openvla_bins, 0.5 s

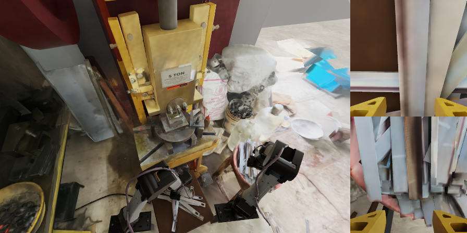R 527 338 941, 7 60 80, 93 24 -26, 38. L 10 500 917, 3 64 77, -17 76 -63, 39. Camera 1603, -3 -64 -77

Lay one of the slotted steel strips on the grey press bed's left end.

128 128 128 128 128 128 103 128 134 134 126 126 131 103
